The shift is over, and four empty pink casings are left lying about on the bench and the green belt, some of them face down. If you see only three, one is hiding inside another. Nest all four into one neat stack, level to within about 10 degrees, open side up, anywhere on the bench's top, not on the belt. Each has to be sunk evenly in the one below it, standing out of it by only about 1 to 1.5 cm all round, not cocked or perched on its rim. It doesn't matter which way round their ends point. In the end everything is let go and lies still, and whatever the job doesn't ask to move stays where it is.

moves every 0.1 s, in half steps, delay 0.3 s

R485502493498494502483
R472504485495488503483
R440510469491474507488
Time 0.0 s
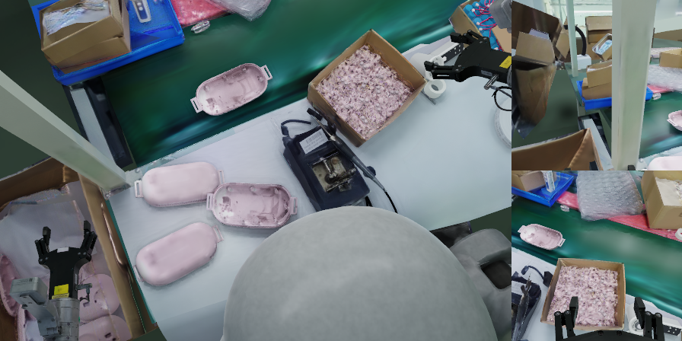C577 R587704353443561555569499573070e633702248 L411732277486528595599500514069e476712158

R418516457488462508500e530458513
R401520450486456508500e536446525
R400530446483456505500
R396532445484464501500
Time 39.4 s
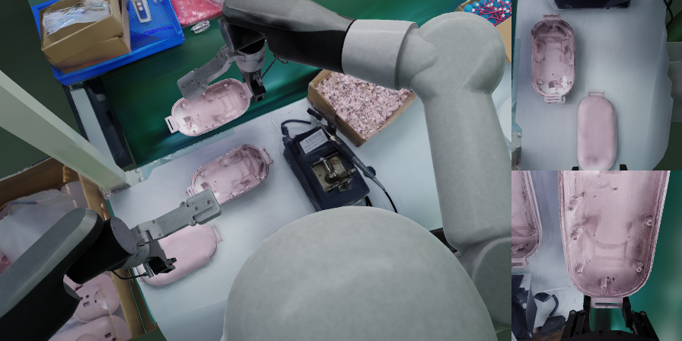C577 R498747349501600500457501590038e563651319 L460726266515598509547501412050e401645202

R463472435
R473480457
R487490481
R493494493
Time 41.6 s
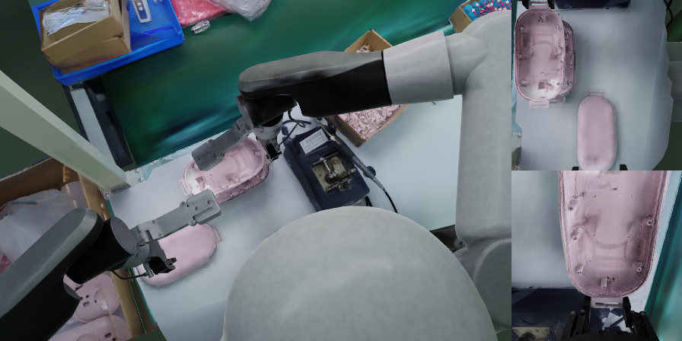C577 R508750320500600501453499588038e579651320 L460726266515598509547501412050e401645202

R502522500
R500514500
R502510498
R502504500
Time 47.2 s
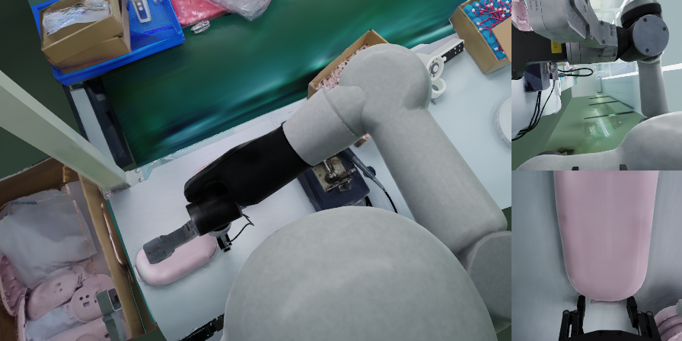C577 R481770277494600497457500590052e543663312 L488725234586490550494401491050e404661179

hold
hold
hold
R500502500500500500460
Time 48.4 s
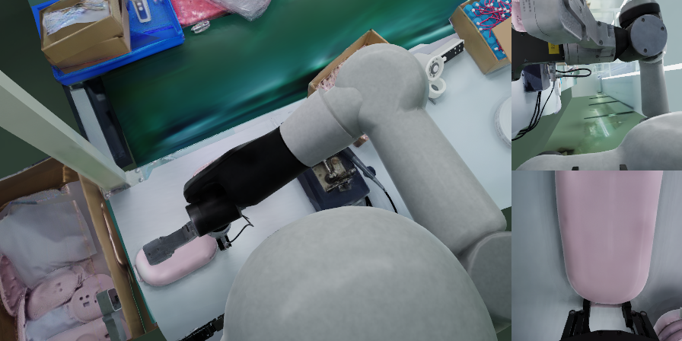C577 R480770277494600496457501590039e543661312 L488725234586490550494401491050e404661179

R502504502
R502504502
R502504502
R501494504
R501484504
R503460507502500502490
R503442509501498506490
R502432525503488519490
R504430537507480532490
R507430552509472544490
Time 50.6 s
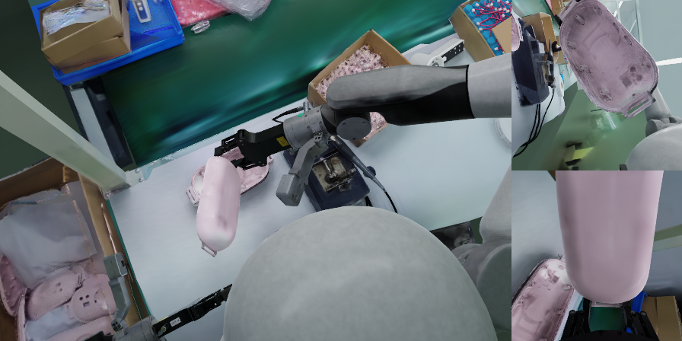C577 R489723312411542481454416528039e611651311 L493721252591496542502401486050e403664184

R564450578533488542490 L545468589492490486500
R545464559523492530490 L536478561494492489500
R530480540515496519490 L526484539497494491500
R511490518509498508490 L511494520
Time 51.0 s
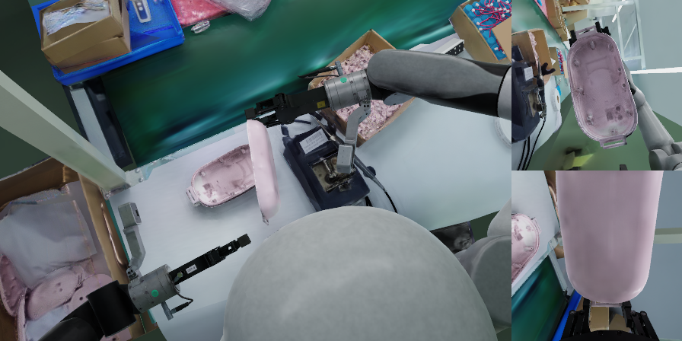C577 R503710327404514477485401499039e620657306 L500715273588493548497401490050e402670193

R503500509 L505498505
hold
hold
hold
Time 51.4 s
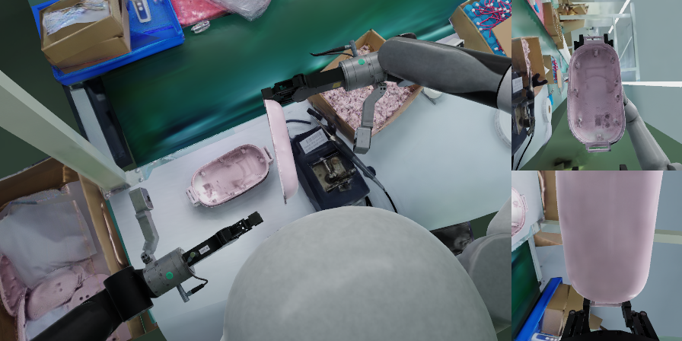C577 R506708332403509476493401492039e620658306 L504713278586490550494401491050e403673199

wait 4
L509500506
L518498511498502500500
L535494518
L544490526498502498500
L545490524
L539492519
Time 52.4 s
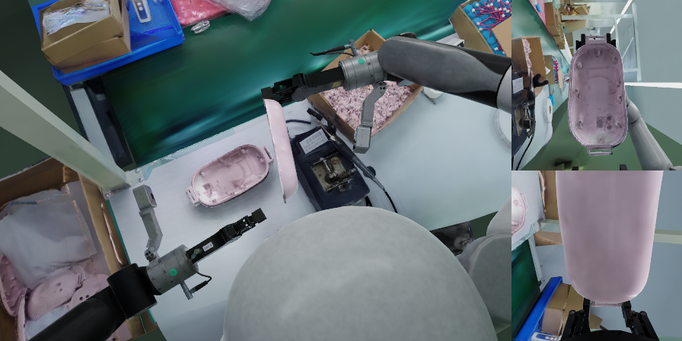C577 R506708332403509476493401492039e620658306 L507713280586491550494400493050e403675202

L524496512
L515498507e506516503
L506500503e505512497
hold
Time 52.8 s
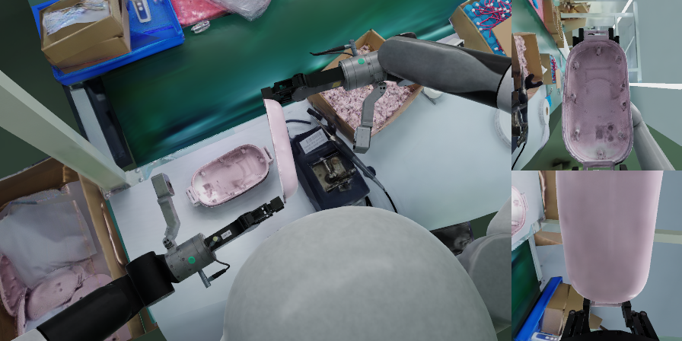C577 R506708332403509476493401492039e620658306 L515711285586490549493401493050e405679207

L500502500500500500460
L500502500500500500460
L500500500500502500461
L500500500500502500461
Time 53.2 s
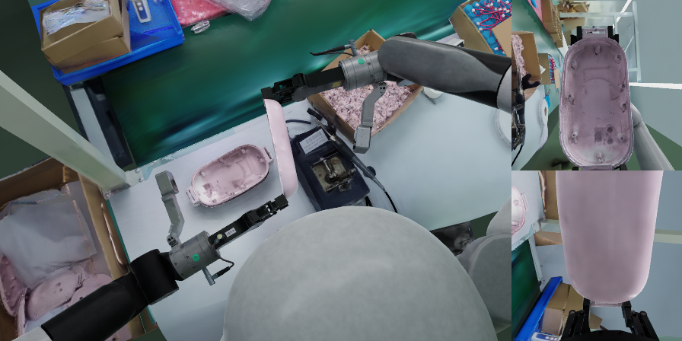C577 R506708332403509476493401492039e620658306 L515711285586490550493401493040e405680207

L500500500500500500461
hold
hold
hold
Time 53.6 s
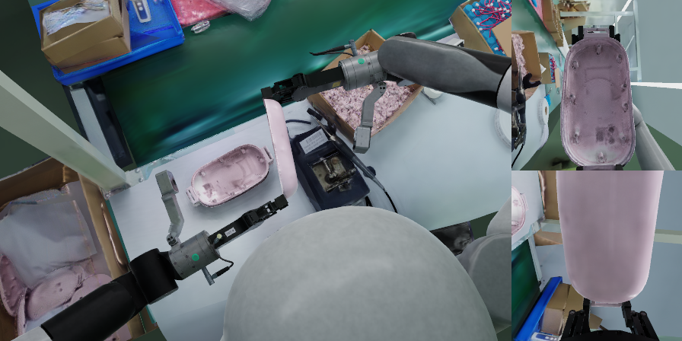C577 R506708332403509476493401492039e620658306 L515711285587490549493401493040e405680207

hold
R500500500500500500516
R500500500500500500516
R500500500498500500515
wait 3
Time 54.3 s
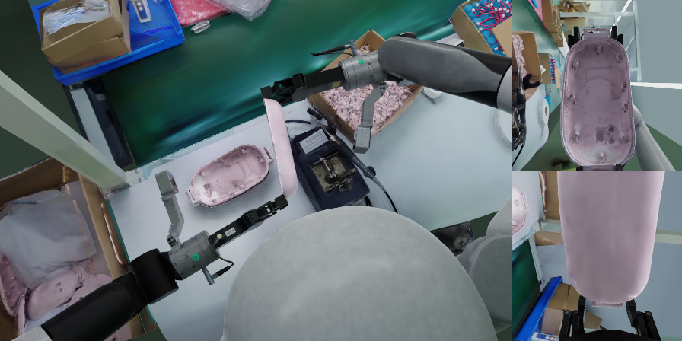C577 R506708332403509476493401492054e620658306 L515711285586490549493401493040e405680207

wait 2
R502500500
R514498502 L492502497
R525496506 L487504494502502502490
R531496518 L473512489508508514490
R530494524 L461518491512512524490
R515496521 L448526497517520540490
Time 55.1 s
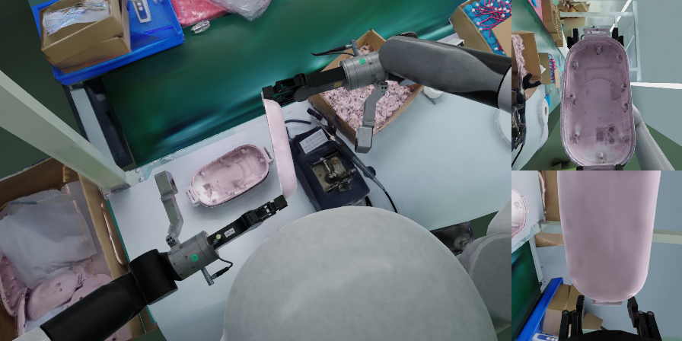C577 R509708333403509476493401493054e621658305 L514711284587490549493401493040e404679206

R501496516 L445534499524526551490
R497496508 L440532506528528558490
R497496504 L442532504528530558490
L440530506528530558490e496478499
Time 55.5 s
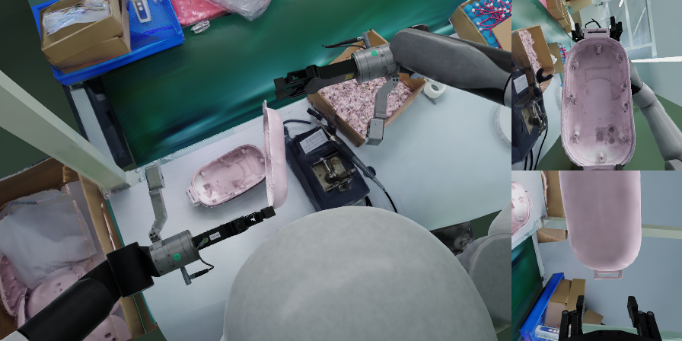C577 R512707336403509476493401493054e622658305 L506717281594509534516403480040e403673204

L442530506527530555490e498484502
L442530506527528555490
L445530503529530556490
L447528501529532556490
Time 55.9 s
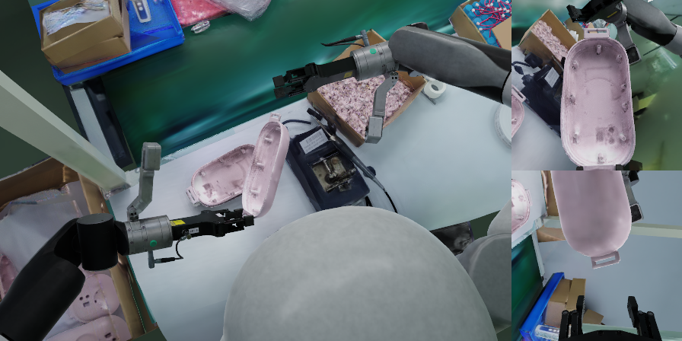C577 R512707337403509476493401493054e621658305 L495725280589543518546423456040e401667205

L449526499527532555490
L449528499525532555490
L452528498527532555490
L456526498524530551490
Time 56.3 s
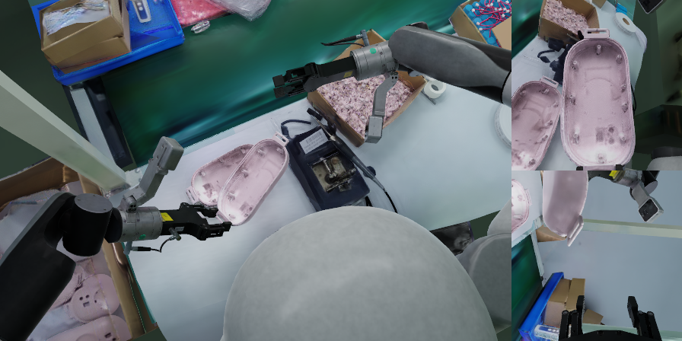C577 R512707337403509476493401493054e621658305 L483733279567573511559457432040e401662207

L458524497522528547490
L470518499517520533490
L482512497508514522490
L492506501504506511490
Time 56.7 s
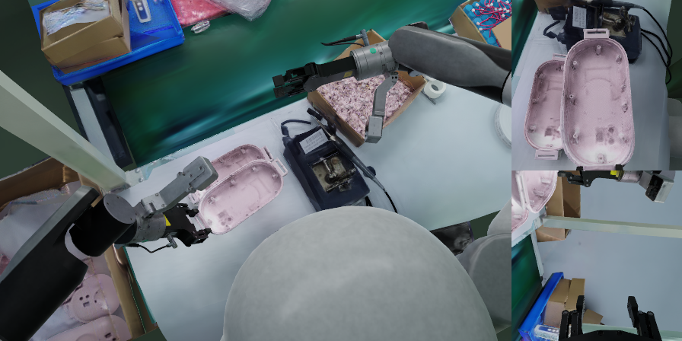C577 R512707337403509476493401493054e621658305 L473739279538591515552492415040e401659210

L498500500
hold
hold
hold
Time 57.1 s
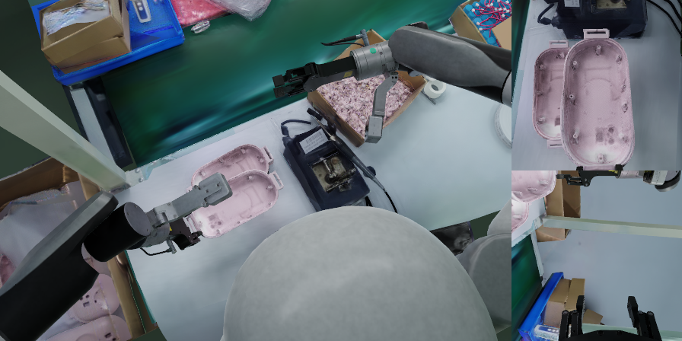C577 R512707337403509476493401493054e621658305 L471741279530594516547500412040e401658212

hold
L498502512
L496504524
L493510552
L490514571500498500490
L491524574500496502490
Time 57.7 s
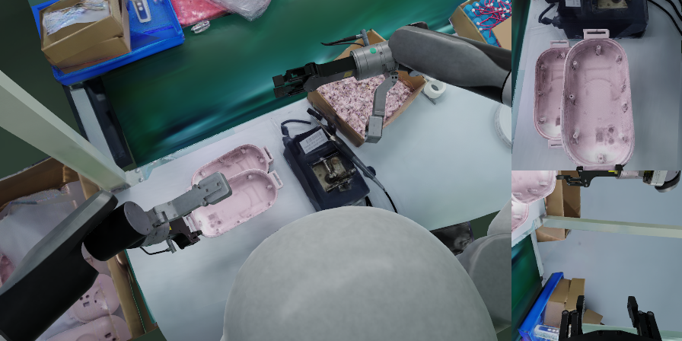C577 R512707337403509476493401493054e621658305 L470741280530594516547500412040e401658214

L493532566
L497540540
L499544520
L501540506
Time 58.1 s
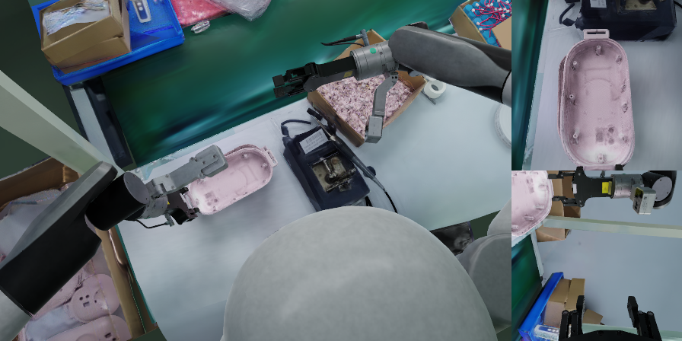C577 R512707337403509476493401493054e621658305 L468745294529594517549500413040e403659223

L500534502
L500524500
L500518498
L500510500
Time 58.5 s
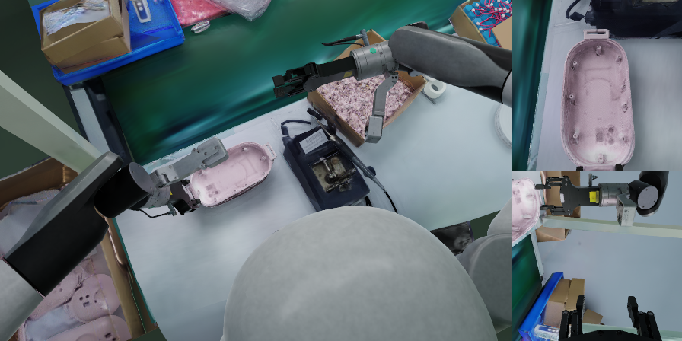C577 R512707337403509476493401493054e621658305 L468753297529594517549500413040e405662227

L500508500
L500504500
hold
hold
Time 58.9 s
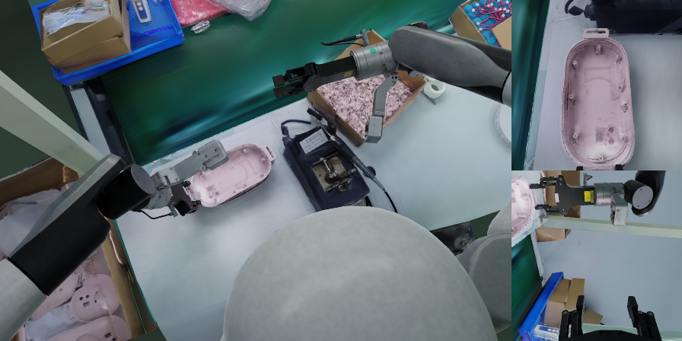C577 R512707337403509476493401493054e621658305 L468755296529594516549500413040e405663228

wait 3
L500502500500500500515
L500500500500500500515
L498488500500500500513
L496476499
L485448493
L476428488
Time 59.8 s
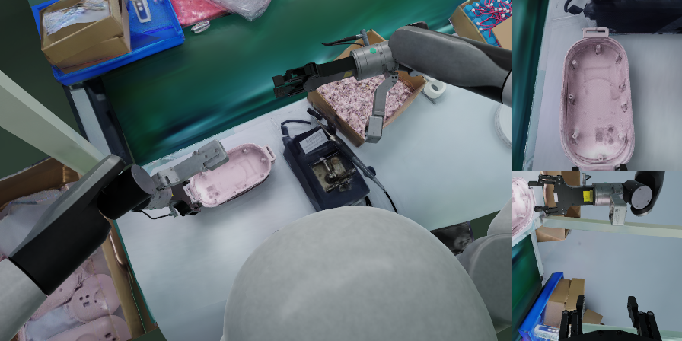C577 R512707337403509476493401493054e621658305 L468755296529594516549500413053e405662227

L462418485
L454420482
L460440487
L471460491
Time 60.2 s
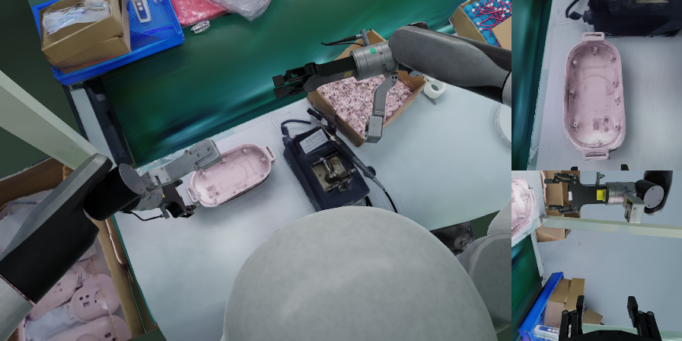C577 R512707337403509476493401493054e621658305 L464743293530594515548499412053e403657222

L489480494
L496492499
hold
hold
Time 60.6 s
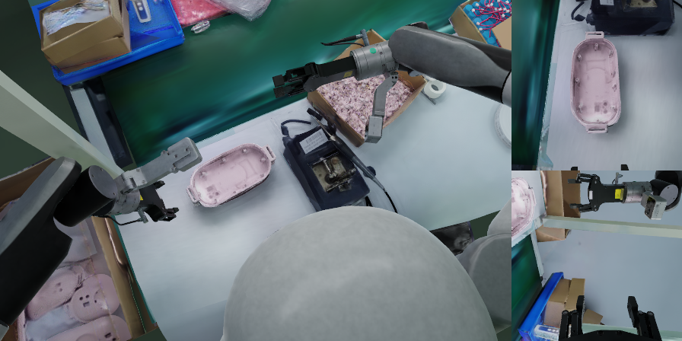C577 R512707337403509476493401493054e621658305 L458735291529594516549500413053e401653215

hold
hold
hold
hold
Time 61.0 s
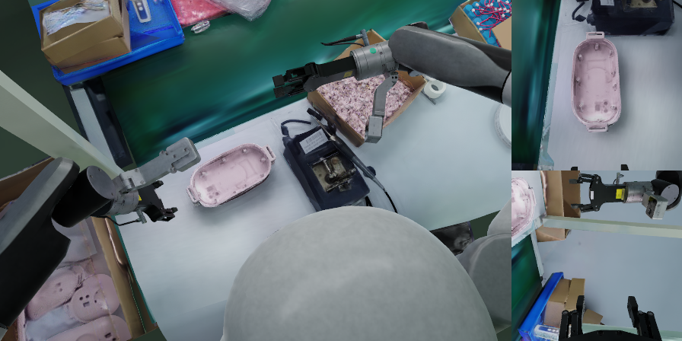C577 R512707337403509476493401493054e621658305 L458735291529594516549500413053e401652215

hold
hold
hold
hold
